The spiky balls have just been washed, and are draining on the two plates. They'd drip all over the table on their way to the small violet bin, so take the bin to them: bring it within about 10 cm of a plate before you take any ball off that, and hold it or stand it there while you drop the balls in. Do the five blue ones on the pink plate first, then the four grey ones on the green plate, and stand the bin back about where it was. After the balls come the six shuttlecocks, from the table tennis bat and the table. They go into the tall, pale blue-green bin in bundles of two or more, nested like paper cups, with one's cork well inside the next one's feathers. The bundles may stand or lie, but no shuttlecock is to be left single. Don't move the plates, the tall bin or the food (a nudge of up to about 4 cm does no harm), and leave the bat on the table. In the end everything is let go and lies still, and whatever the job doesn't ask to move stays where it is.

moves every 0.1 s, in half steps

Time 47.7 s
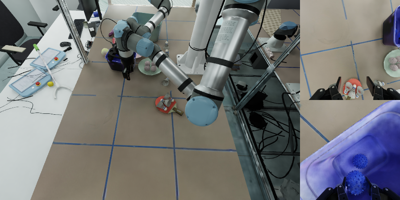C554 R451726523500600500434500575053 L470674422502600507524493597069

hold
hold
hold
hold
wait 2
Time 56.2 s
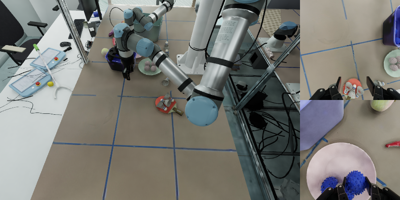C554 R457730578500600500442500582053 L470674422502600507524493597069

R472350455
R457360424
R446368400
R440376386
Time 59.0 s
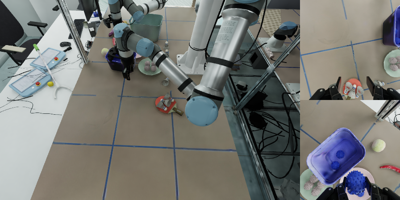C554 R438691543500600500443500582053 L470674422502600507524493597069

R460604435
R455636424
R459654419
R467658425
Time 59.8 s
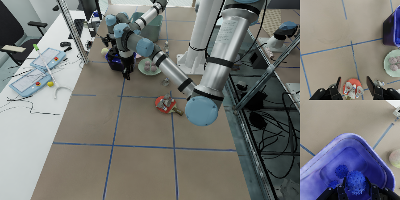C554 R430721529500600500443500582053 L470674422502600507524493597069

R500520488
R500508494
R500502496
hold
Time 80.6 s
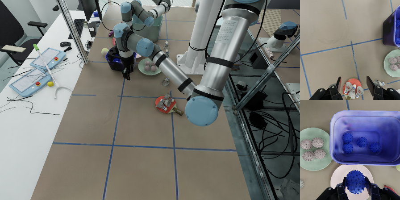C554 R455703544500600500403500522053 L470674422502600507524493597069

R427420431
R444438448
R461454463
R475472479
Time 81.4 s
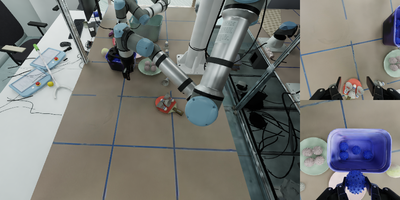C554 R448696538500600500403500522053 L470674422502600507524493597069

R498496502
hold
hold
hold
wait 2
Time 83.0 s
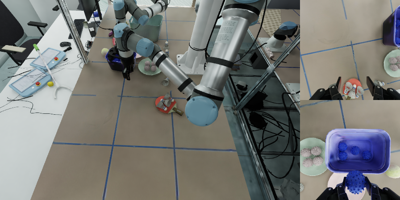C554 R446698537500600500403500523053 L470674422502600507524493597069

R437568432
R429582425
R427592421
R429594423
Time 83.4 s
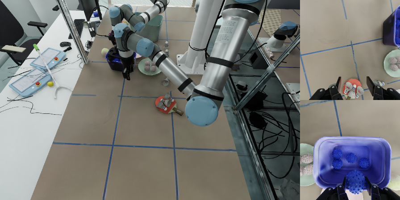C554 R438707529500600500403500523053 L470674422502600507524493597069

R437592430
R450586440
R462574451
R473560463
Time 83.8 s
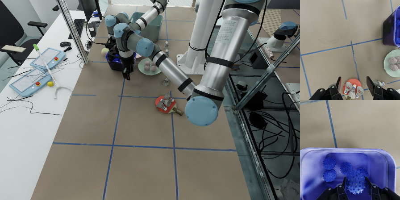C554 R431718522500600501403500523053 L470674422502600507524493597069

R483544473
R491526480
R496514488
R498506492
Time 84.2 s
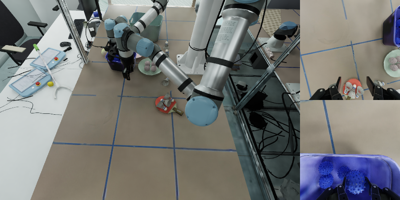C554 R429723520500600501403500523053 L470674422502600507524493597069

R500502494
R500498494
R502498494
R502498496
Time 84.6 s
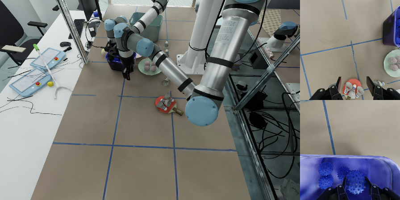C554 R429723519500600500403500523053 L470674422502600507524493597069

hold
hold
hold
hold
R500498500500500500518
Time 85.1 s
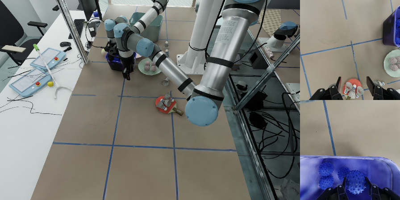C554 R430722518500600500403500522053 L470674422502600507524493597069

R500500502500500500518
R500500504500500500518
R498500504500500500518
R500476506500500500517
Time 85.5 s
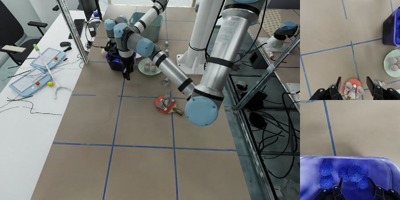C554 R430722518500600500403500522069 L470674422502600507524493597069

R500450508
R507426532
R512410560
R519410575
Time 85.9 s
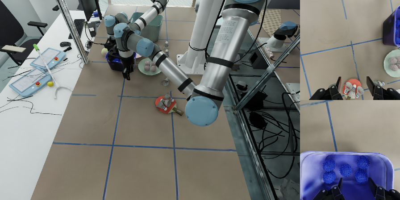C554 R431715521500600500403500522071 L470674422502600507524493597069

R523416583
R519438567
R512460546
R505476528
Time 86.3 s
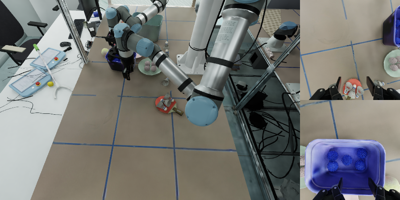C554 R433707529500600500403500522071 L470674422502600507524493597069

R501488514
R498492508
R496496504
R496496502
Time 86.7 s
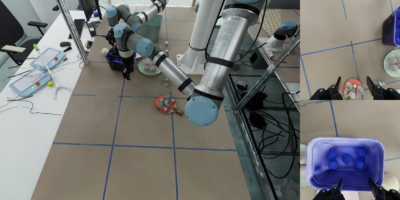C554 R434706531500600500403500522071 L470674422502600507524493597069

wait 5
R500500506
R497492530
R494480566
R494468614
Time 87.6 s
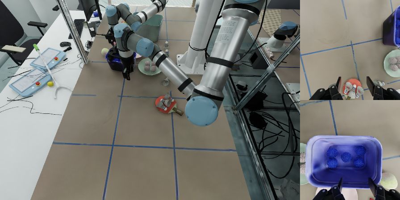C554 R433705534500600500403500522071 L470674422502600507524493597069

R496454662502500500500
R506438702
R521422735
R521436689
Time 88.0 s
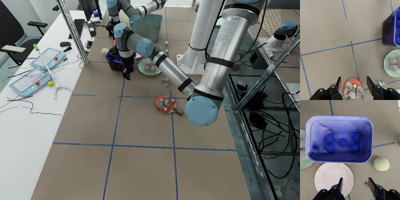C554 R433698556500600501403500522071 L470674422502600507524493597069

R538426705
R558416716
R579402737
R569420690
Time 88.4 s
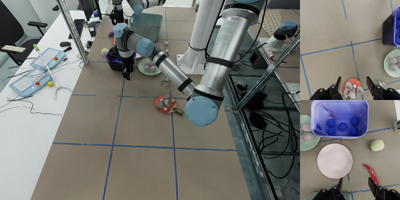C554 R438688581500600501403500522071 L470674422502600507524493597069

R585414691
R599414684
R611410682
R615414672
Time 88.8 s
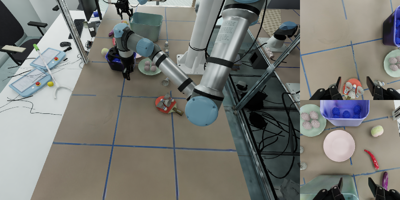C554 R449678604500600501403500522071 L470674422502600507524493597069

R608424644
R586442607
R559462570
R536478541
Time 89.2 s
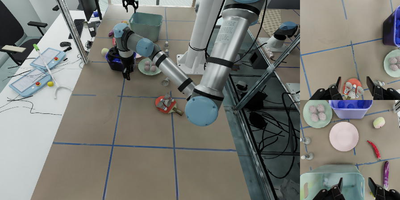C554 R459670618500600501403500522071 L470674422502600507524493597069

R521488521
R510494510
R506498506
R504500502
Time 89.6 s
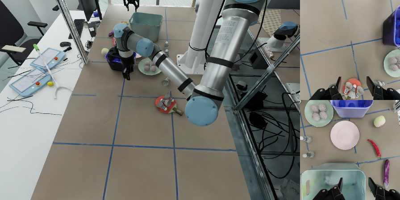C554 R461669620500600501403500522071 L470674422502600507524493597069

hold
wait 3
L497514518500504500500
L487548567496516500500
L479600645490532500500
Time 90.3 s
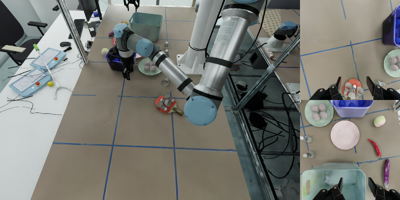C554 R461669620500600501403500522071 L469677426502600506528493596069

L483656739486550501500
L490636715488544500500
L517668788488556500500
L522626723492542500500
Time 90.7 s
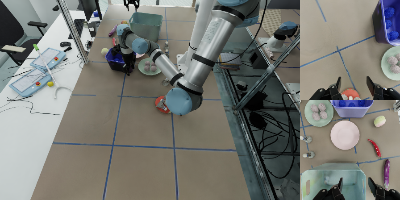C554 R461669620500600501403500522071 L468694451503600501545498589069

L561652794494552502500
L557616730496540502500
L599634792498548504500
L585600727500536502500
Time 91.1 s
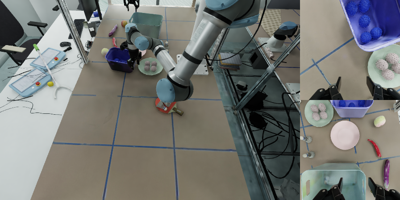C554 R461669620500600501403500522071 L475710482502600498561501579069

L622608768502542504500
L598578702502532502500
L618576716504532502500
L607558682504526502500
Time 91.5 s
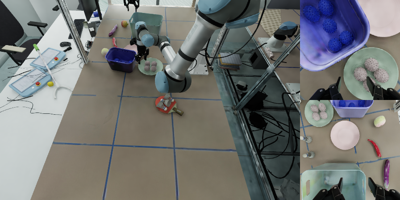C554 R461669620500600501403500522071 L487721509501600498572501569069

L583542635504520502500
L557526588504512502500
L532514549502508500500
L517506525
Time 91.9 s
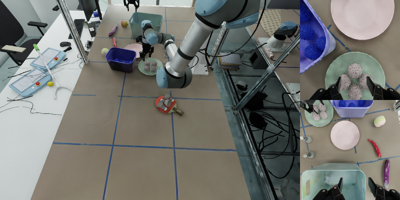C554 R461669620500600501403500522071 L495725522500600500576500565069

L508502512
L504500506
hold
hold
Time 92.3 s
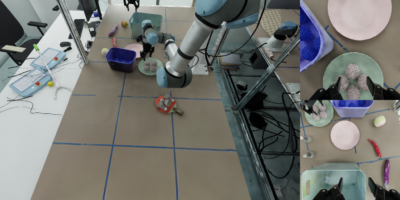C554 R461669620500600501403500522071 L496725523500600500577500564069

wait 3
L498512500
L498524500
L498536500
L498544502
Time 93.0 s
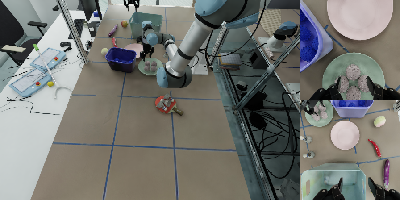C554 R461669620500600501403500522071 L496727523500600500577500564069

L500544502
L500546502
L500548500
L500550500
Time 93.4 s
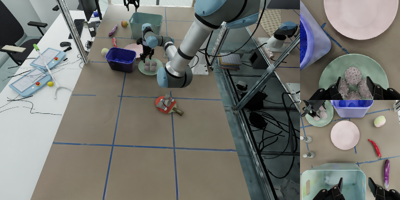C554 R461669620500600501403500522071 L496732523500600500577500564069

L500552500
L500548500
L500536500
L500524500
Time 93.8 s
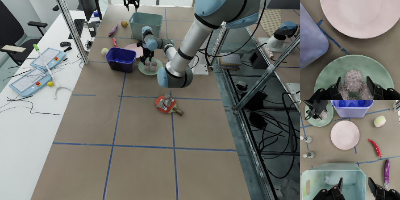C554 R461669620500600501403500522071 L496738524500600500577500564069

L500514500500498500460
L500508500500498500460
L500504502500500500460
hold
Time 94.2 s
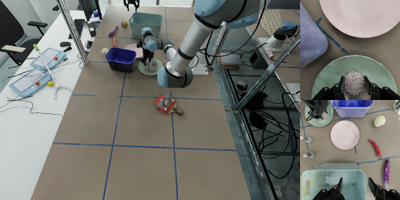C554 R461669620500600501403500522071 L496739524500600500577500564048

L500498502500500500460
L500498500500500500460
L500466500500500500460
L500436500500500500460
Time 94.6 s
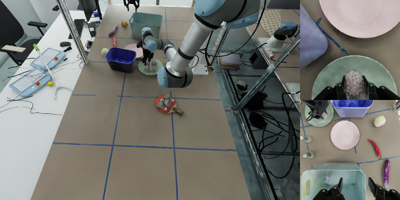C554 R461669620500600501403500522071 L496739524501600500577500564048

L500394500
L498360498
L468350493
L440348488
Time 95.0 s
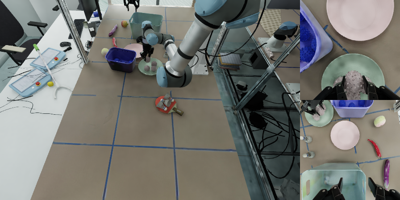C554 R461669620500600501403500522071 L495725524501600499577500564048

L407360481
L385368476
L371378475
L363382473
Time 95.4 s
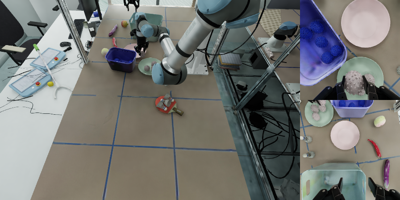C554 R461669620500600501403500522071 L483709522501600500577500564048

L393412478
L391414478
L387412478
L385412478
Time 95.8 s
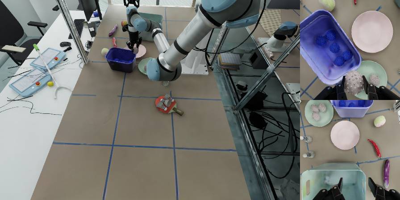C554 R461669620500600501403500522071 L469699519501600500577500564047

L385412476
L413432481
L441452486
L468470491
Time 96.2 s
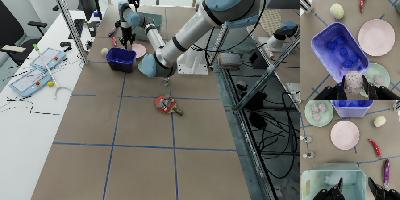C554 R461669620500600501403500522071 L458691517501600500577500564047

L484482495
L492490496
hold
hold
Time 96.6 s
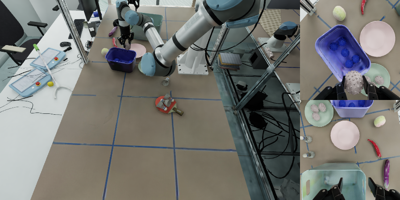C554 R461669620500600501403500522071 L456689516501600500577500564047

L506504502
L506504502
L506504502
L506506502
L506506500
L504506500
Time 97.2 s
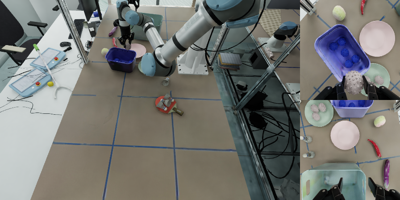C554 R461669620500600501403500522071 L456689517501600500577500564047

hold
hold
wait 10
L494534502
L488614504
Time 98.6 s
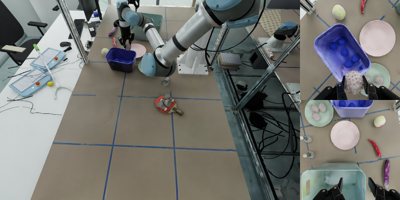C554 R461669620500600501403500522071 L456690517501600500577500564047

L488694502
L494720496
L498680494
L504622494
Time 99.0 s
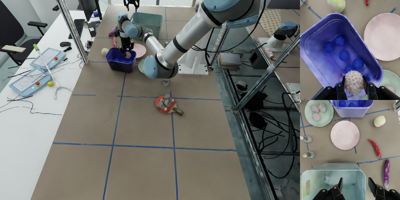C554 R461669620500600501403500522071 L454712517500600500577500564047

L506570496
L506538498
L506520498
L504512498
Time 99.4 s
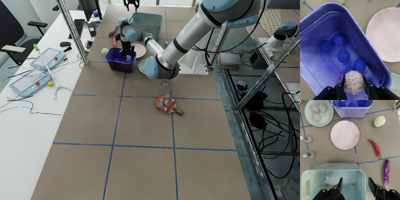C554 R461669620500600501403500522071 L455718516500600500577500564047

L504508498
L502504500
hold
hold
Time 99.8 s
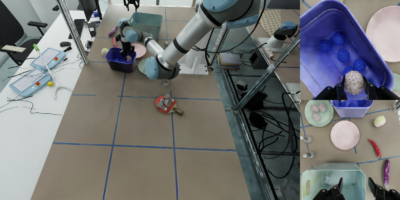C554 R461669620500600501403500522071 L455719516501600500577500564047

hold
hold
L500496500500500500523
L500496500500500500523
L500494500500500502523
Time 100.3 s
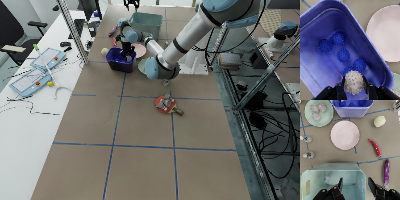C554 R461669620500600501403500522071 L455719516501600499577500564048

L500494502502500502523
L504466500500500502520
L508438498
L542416488
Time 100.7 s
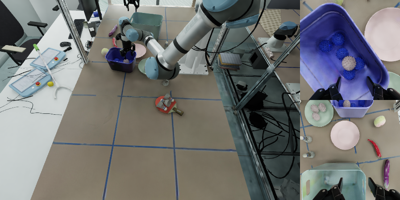C554 R461669620500600501403500522071 L456715517500600500577500564070

L571398481
L601394474
L623392471
L627402471
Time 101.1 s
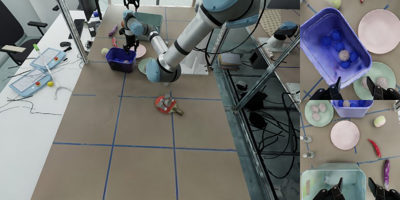C554 R461669620500600501403500522071 L466703514500600500577501564070

L621410473
L589436479
L560460486
L534478491
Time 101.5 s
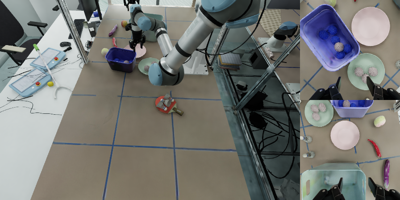C554 R461669620500600501403500522071 L478694512500600500577501564070

L518490495
L508496498
hold
hold
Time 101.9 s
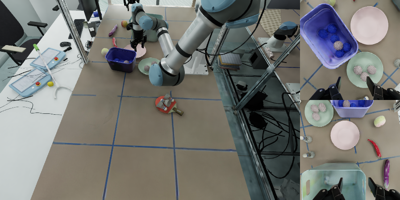C554 R461669620500600501403500522071 L480693511500600499577501564070

hold
L498504500
L498502500
L498502500
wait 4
L516544499500496500500
L556640492500488500500
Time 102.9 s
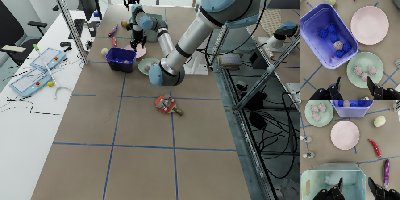C554 R461669620500600501403500522071 L480696511500600500576501565070

L603730480500480500500
L597708480500482500500
L601700476502482500500
L573634481502488500500
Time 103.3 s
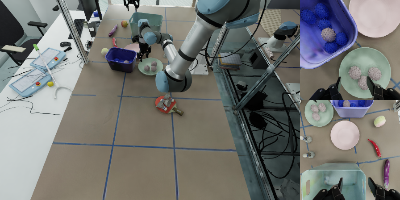C554 R461669620500600501403500522071 L492721509500600500571500571070

L550584486500492500500
L528546493
L516522495
L508510498
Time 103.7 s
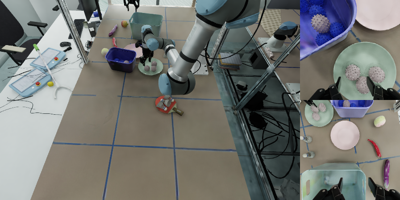C554 R461669620500600501403500522071 L495726508500600500570500572070

L504506500
hold
hold
hold
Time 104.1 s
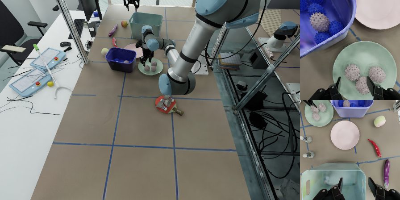C554 R461669620500600501403500522071 L496727508500600499569501572070

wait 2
L498510500502498500500
L498522500502494500500
L498532500502492500500
L500542498500490498500
L500546498500488498500
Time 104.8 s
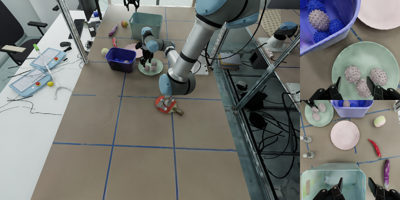C554 R461669620500600501403500522071 L495731508500600500567500574070

L500550498500488500500
L500550498500488500500
L500550498500488500500
L500538498500490500500
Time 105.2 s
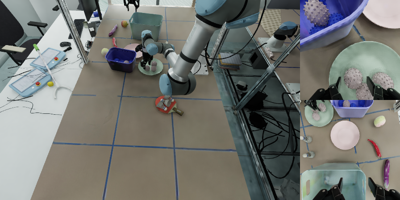C554 R461669620500600501403500522071 L495736508500600500564500577070

L500526498500494500500
L500516498500496500460
L500508498500498500460
L500504498500498500460
